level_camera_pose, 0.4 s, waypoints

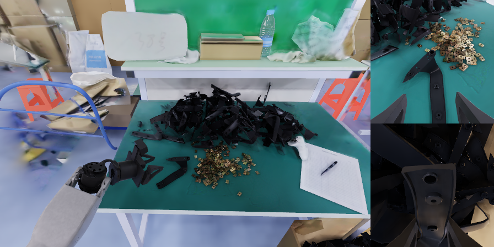R 600 842 160, -6 98 19, -40 -20 90, 32. L -104 509 428, 71 41 57, 60 6 -80, 54. Base. Camera 634, 0 61 79, 100 0 0
R650711290494598519460480590032 L474627357571541557560506420054 B500500500

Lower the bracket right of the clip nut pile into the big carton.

R649723289494598518460481590023 L474627357571542556560505420055
